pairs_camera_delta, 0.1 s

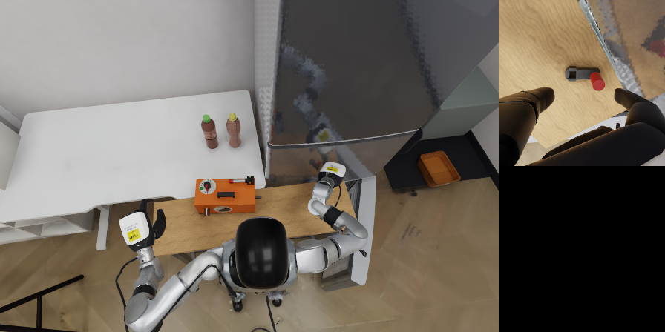R 313 78 1121, 1 43 90, 40 -83 39, 73, tips -18 81 195, -21 168 201, -18 101 111, -37 101 107, -57 105 101. L -331 142 945, 20 -51 84, -51 -78 -36, 35, tips 10 96 192, 12 147 196, 12 102 112, 31 108 109, 50 113 101. Camera 1120, -1 -46 -89

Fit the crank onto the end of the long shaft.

R: position x=-1 y=+3 z=+7 rotation rx=+0.0 ry=-0.1 rz=+0.0 grip=+7 thumb thumb_x=+0 thumb_y=+0 thumb_z=+0 index index_x=+0 index_y=-1 index_z=+0 middle middle_x=+0 middle_y=+0 middle_z=+0 ring ring_x=+0 ring_y=+0 ring_z=+0 | L: grip=+7 thumb thumb_x=+0 thumb_y=+0 thumb_z=+0 index index_x=+0 index_y=+0 index_z=+0 middle middle_x=+0 middle_y=+0 middle_z=+0 ring ring_x=+0 ring_y=+0 ring_z=+0
